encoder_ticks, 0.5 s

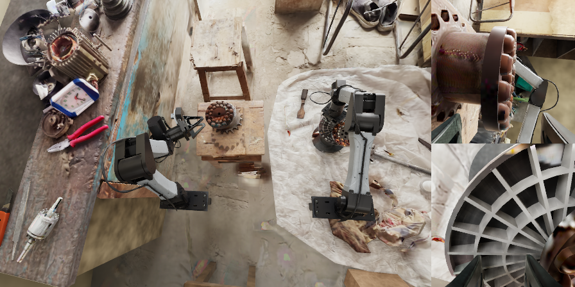R joints -6 166 111 -41 6 41, 436 -372 -212, -11 -10 -99, -71 -69 15, 34. L joints 17 104 26 43 76 -57, 323 237 92, 47 -87 -15, 9 -12 99, 61. Camera 2 1 945, 25 19 -95, 5 -98 -18
1981,3935,3308,1585,2117,2513,34,2237,3235,2342,2542,2909,1397,61

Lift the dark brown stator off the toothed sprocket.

1938,3781,3116,1702,2037,2466,62,2237,3235,2342,2542,2909,1397,62
